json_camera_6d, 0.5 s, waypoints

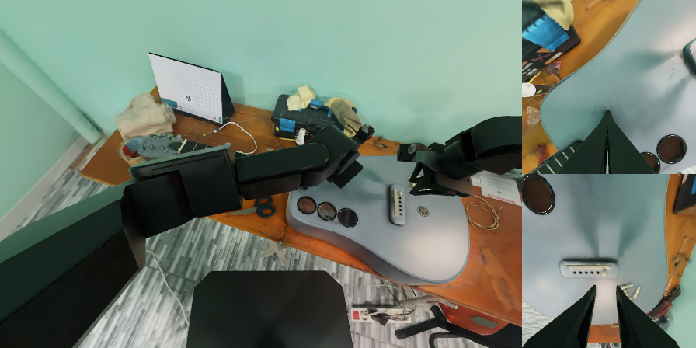R 354 27 480, -12 45 88, 29 -84 47, 30. L 185 -2 536, 30 27 91, 62 68 -40, 0. Base. Camera 573, 0 -50 -87
{"right": {"position": [0.354, 0.027, 0.480], "rotation": [-0.950, -0.310, 0.028, 0.287, -0.836, 0.467], "gripper": 0.030}, "left": {"position": [0.185, -0.002, 0.536], "rotation": [0.728, -0.684, -0.039, 0.616, 0.678, -0.402], "gripper": 0.000}, "base": [0.000, 0.000, 0.000]}

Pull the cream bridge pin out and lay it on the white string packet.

{"right": {"position": [0.341, 0.033, 0.500], "rotation": [-0.950, -0.312, 0.021, 0.287, -0.841, 0.458], "gripper": 0.024}, "left": {"position": [0.176, -0.001, 0.546], "rotation": [0.728, -0.685, -0.015, 0.628, 0.677, -0.384], "gripper": 0.000}, "base": [0.000, 0.000, 0.000]}
